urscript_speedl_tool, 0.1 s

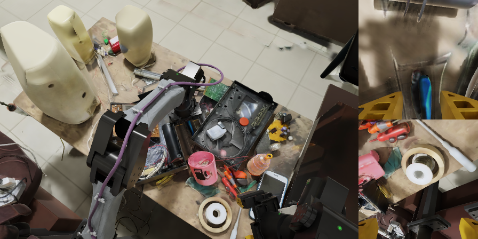R 156 589 19, -33 93 17, 20 25 -95, 71. L 26 732 343, 14 99 4, 96 -15 25, 31. Camera 757, 0 90 43, 100 0 0

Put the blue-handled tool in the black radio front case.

speedl(in_tool([0.000, 0.000, 0.000, 0.00, 0.00, 0.00]), a=5) # right
rq_move(57) # right
speedl(in_tool([-0.002, -0.002, 0.029, 0.02, -0.05, 0.00]), a=5) # left
rq_move(169) # left
